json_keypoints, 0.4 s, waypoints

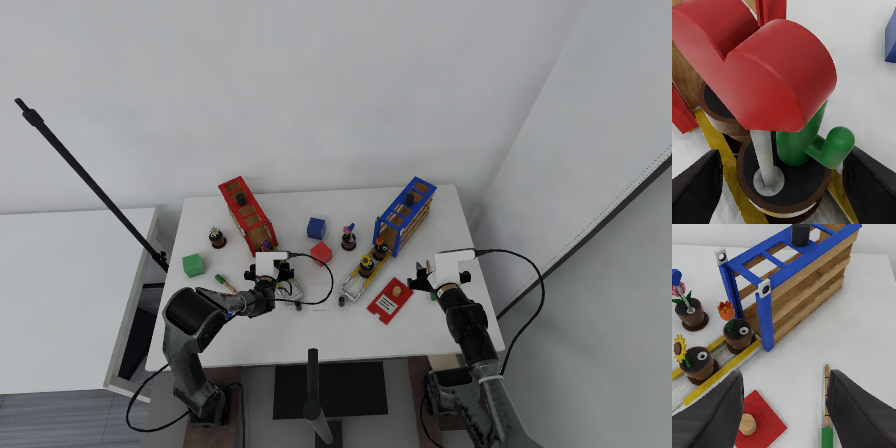R 253 -270 227, 82 7 -56, 9 -100 0, 45. L 376 157 43, 81 -1 -58, -1 -100 1, 65. Camera -150 -37 1032, 56 -1 -83, -4 -100 -2
{"right": {"points": [154.3, -277.9, 294.3, 250.2, -237.4, 226.4, 255.8, -301.9, 226.7]}, "left": {"points": [279.0, 158.0, 112.6, 376.1, 114.3, 42.8, 376.8, 199.2, 42.3]}}

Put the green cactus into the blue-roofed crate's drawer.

{"right": {"points": [154.5, -277.9, 294.4, 250.3, -237.4, 226.5, 255.9, -301.8, 226.8]}, "left": {"points": [279.3, 157.8, 112.8, 376.5, 125.9, 43.1, 376.9, 187.4, 42.6]}}
